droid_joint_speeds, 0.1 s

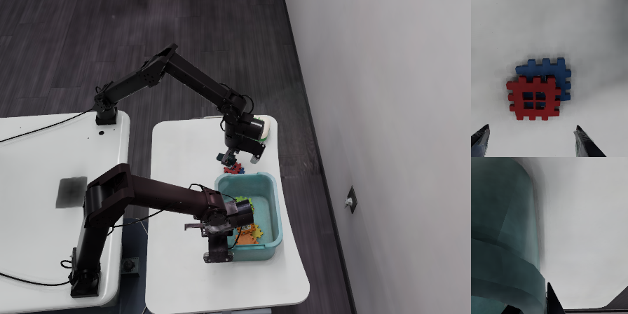R joints 11 110 74 -47 -22 104, 352 -173 109, 1 39 -92, -100 5 1, 14. L joints -25 138 113 -63 -1 3, 420 103 64, -1 0 -100, -48 -88 1, 67. Camera 346 -768 1184, 6 62 -79, 100 -9 0

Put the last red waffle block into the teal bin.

[0.00, 0.00, 0.00, 0.00, 0.00, 0.00, 0.89, 0.00, -0.01, -0.02, 0.02, 0.00, 0.00, 0.23]
